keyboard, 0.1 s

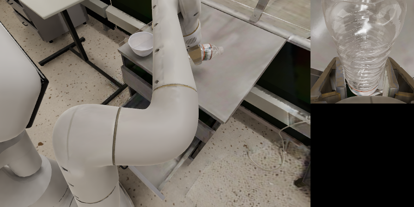R 158 466 511, 38 91 18, -14 -14 98, 66. Camera 577, 0 85 52, 100 0 0

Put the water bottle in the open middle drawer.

> f1 x40
